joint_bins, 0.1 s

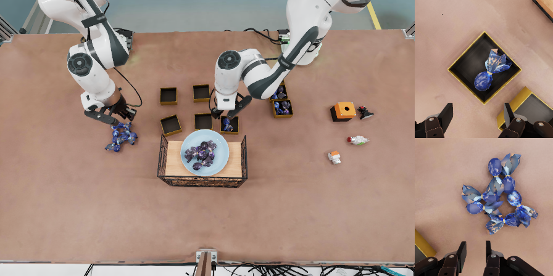R joints 26 1 -2 -145 1 146 43, 420 -337 116, 0 0 -100, -33 -95 0, 30. L joints -18 27 -32 -121 24 142 -109, 374 89 66, 1 0 -100, 68 -73 0, 73. Camera 825 29 934, -35 -2 -94, 0 100 -2

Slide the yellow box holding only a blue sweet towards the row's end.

128 128 128 128 128 128 128 84 128 128 128 129 128 127 129 208
